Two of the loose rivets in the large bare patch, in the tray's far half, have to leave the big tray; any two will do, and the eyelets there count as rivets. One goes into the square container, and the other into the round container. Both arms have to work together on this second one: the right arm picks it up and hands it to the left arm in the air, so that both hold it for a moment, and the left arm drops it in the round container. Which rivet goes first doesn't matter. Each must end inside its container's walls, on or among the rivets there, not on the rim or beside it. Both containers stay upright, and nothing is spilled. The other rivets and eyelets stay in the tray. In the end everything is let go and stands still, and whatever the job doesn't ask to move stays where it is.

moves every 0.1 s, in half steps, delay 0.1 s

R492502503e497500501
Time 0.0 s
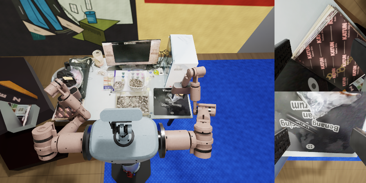C561 R585793397499600498600501503082e607759355 L380794378500600496427497432082e410763346

R469504517504498500500e485500505
R437510530509494499500e470500509
R406516536513490501500e458498513
R379516540514488502500e447496517
R355516540517486501500e438492519
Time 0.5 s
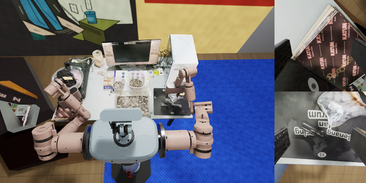C561 R571796403499600504600500508082e600759357 L380794378500600496427497432082e410763346

R337512535521484502500e431488519
R327510524523480503500e429486518
R321506513524478504500e429482518
R321504502525478506500e430480516
R328500490525478506500e434478513
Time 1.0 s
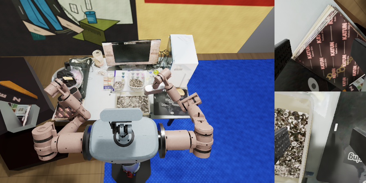C561 R533800408497598520598499520082e585756361 L380794378500600496427497432082e410763346

R347498481523480508500e440476514
R364498477519480506500e448476510
R389496479517484507500e456480507
R419496481513488505500e468484504
R451496488507492503500e481490503
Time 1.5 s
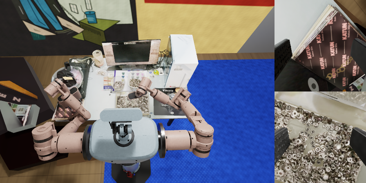C561 R495801403486592537593499536082e571751363 L380794378500600496427497432082e410763346

R477494497503496503500e493496501
R490496502
R495496502
R495496502
R495496502
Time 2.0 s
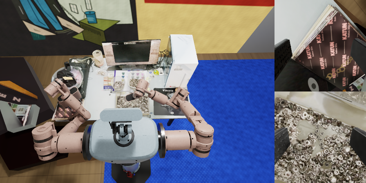C561 R491801402484591538592500538082e569750363 L380794378500600496427497432082e410763346

R495496502
R497496503
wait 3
R493528506500498500500e501510494
R483580515500494500500e504528480
R486594512501494498500e504534476
R497550503e504518486
R501512498
hold
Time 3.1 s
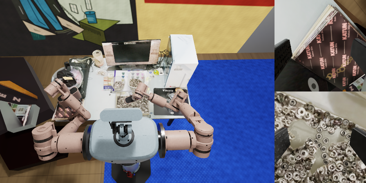C561 R488815405484591538591499541082e569755360 L380794378500600496427497432082e410763346

hold
hold
R498502504500500500460
R498502506500500500460
R498502506500498500460
R497502503500498500467
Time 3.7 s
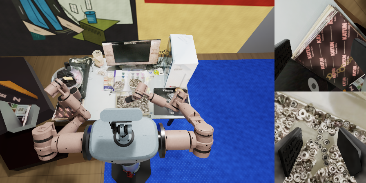C561 R488815405483591539591499541046e569755360 L380794378500600496427497432082e410763346

R498502504500500500484
R498504504500500500494
R498502504
R499502502
R497504501
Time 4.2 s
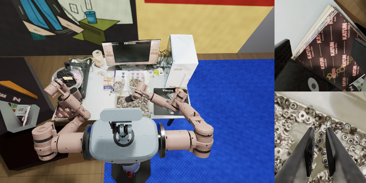C561 R487815406483591539591499542014e569754360 L380794378500600496427497432082e410763346

R497506501
R500506500
R500504500
R500504500
R499504502
